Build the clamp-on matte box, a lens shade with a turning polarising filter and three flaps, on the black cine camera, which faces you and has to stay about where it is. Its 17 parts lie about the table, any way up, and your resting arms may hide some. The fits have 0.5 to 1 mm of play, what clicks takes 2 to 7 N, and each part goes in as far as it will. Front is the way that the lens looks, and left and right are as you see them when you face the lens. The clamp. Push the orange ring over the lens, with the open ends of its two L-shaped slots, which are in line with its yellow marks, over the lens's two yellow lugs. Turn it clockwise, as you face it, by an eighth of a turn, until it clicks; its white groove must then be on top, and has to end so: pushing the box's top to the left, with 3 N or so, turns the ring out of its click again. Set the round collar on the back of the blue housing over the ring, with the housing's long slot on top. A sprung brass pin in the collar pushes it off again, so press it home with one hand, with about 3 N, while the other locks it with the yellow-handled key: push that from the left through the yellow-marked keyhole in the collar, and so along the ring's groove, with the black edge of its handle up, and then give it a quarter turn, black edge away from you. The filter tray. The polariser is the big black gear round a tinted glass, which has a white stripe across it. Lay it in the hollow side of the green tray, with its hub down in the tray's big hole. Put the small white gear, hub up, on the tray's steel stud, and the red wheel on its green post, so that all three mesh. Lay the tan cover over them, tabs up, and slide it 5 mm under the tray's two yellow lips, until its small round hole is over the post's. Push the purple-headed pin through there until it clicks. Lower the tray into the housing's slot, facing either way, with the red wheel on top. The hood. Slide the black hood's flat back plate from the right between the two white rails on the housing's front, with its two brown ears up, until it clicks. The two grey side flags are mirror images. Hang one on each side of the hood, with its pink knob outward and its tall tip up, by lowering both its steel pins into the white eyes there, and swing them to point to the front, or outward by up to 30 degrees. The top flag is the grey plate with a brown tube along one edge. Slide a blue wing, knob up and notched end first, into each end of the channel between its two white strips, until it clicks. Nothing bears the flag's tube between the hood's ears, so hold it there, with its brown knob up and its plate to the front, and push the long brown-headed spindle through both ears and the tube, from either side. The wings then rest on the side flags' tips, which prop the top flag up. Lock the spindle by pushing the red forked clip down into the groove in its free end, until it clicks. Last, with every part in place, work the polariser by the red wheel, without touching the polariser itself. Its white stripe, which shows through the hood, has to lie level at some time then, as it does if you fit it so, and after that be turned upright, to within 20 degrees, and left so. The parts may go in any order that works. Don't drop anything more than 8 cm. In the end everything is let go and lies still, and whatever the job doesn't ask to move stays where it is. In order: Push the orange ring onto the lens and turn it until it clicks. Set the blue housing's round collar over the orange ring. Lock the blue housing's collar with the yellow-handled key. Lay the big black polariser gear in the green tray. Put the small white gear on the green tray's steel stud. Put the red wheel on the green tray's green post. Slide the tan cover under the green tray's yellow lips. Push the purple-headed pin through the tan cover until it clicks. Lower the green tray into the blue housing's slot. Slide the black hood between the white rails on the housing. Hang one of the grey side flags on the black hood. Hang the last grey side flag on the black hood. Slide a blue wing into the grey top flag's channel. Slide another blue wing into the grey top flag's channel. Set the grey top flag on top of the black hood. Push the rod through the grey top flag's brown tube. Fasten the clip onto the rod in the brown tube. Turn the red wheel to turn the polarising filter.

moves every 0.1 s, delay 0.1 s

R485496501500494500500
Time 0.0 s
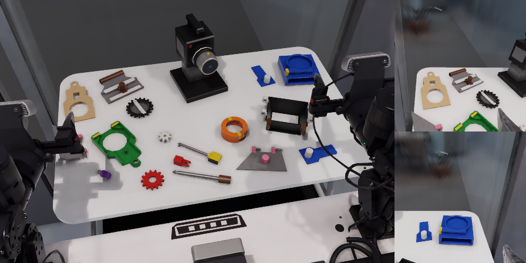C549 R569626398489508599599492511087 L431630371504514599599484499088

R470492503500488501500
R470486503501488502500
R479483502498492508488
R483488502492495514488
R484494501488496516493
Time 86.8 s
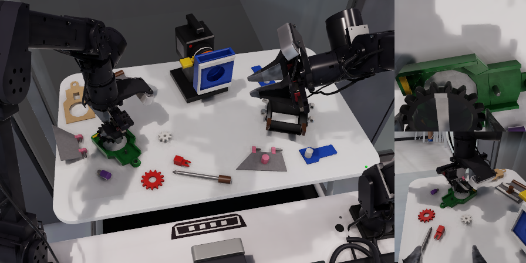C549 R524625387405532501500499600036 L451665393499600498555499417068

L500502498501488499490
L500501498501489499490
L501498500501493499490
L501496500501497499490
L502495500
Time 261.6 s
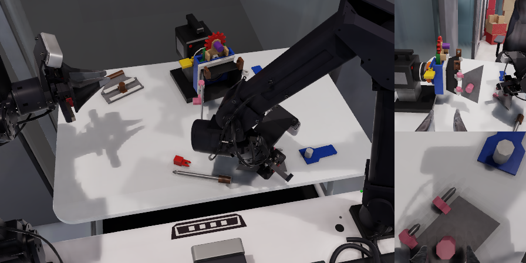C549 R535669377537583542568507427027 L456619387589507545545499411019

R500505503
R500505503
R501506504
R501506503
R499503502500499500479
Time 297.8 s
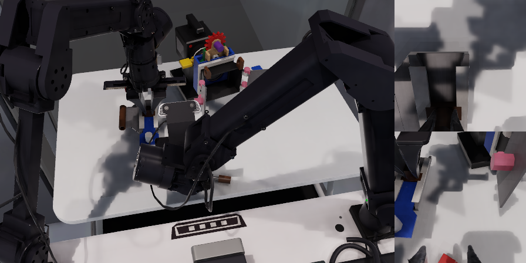C549 R492653377487554583599498516029 L471659403499600498600501509015

R523503500496497499500 L494503503501510501490
R529504501495497499500 L493503503500511501490
R535504502495497499500 L491503504500512502490
R524504500496497499500 L493503503500509502490
R523505501496496499500 L494504503501510501490
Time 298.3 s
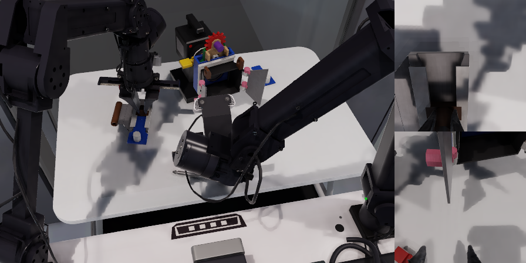C549 R506652378486557581598499518029 L467661405497600499600503494015

R529505502495496499500 L494504504501512501490
R535505504494496498500 L492505504500513502490
R522505502495497499500 L494504503500509502490
R522505502496496499500 L495506502500510501490
R528505503495496499500 L495506502501511501490
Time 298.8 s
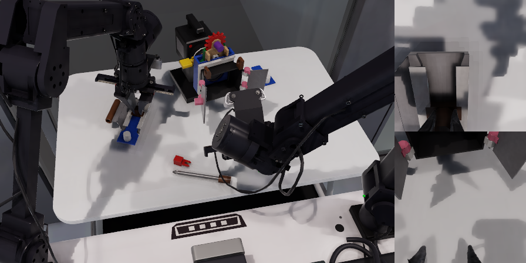C549 R520653381484562577598499521029 L464663406495600500598505480015

R535505505495496498500 L494508502501512502490
R522506502496496498500 L495505502500509502490
R522506504496495498500 L497506502500507501490
R528506507495495498500 L497510502500506500490
R532505509495494498500 L497512502500505500490
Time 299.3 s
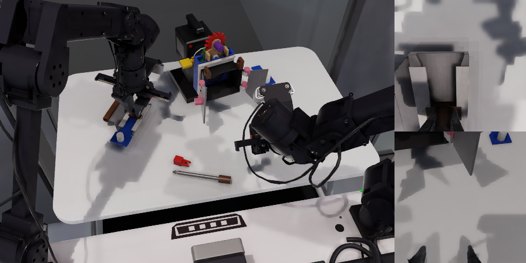C549 R535653384483565574597499523029 L462666407493600501594507467015

R520506504495494498500 L498509501500504501490
R519507507495494497500 L500505500
R523507512494494498500 L501503499
R527506515495493498500 L501503499
R516505509496492499500 L501503499
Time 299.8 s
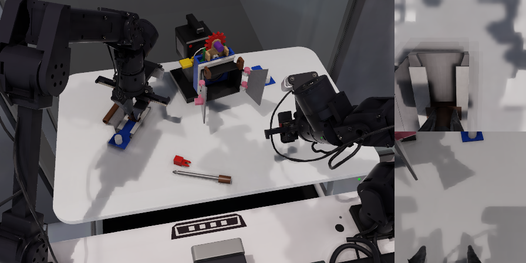C549 R550654391483570570597499525029 L461669408493600502593508464015

R512505513496492499500 L500503499
R514505521496493500500 L500502499
R516502528497493500500 L500502498
R507498521499492501500 L500502499
R503498524499492501500 L500502499500501500516
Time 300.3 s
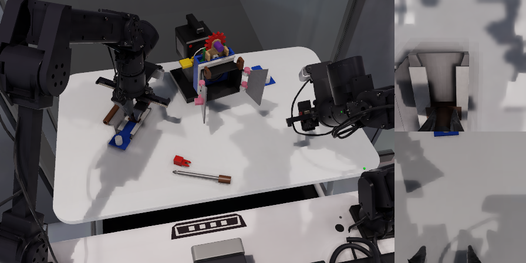C549 R561657400483575564596498528029 L461669407493600502593508464015

R503501530497493501500 L501501499500501500516
R504501537498494501500 L501501499500501500512
R500500526499494502500
R496500526500495502500 L501499500505501497500
R494501532501496502500 L501498501509501495500
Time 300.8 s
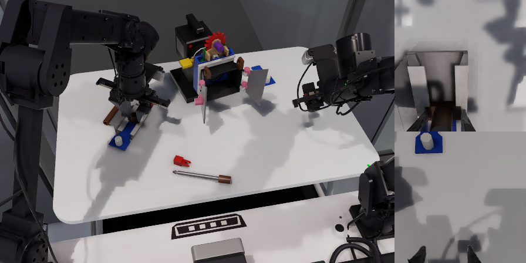C549 R564658413481578559594498533029 L461670407493600502593508463029

R494501539501497502500 L502495505513501493500
R494500528501497503500 L503495507510501494500
R491500527501497503500 L503495506511501494500
R489502531501497503500 L502495504512501494500
R487502537501498502500 L502495505514501494500
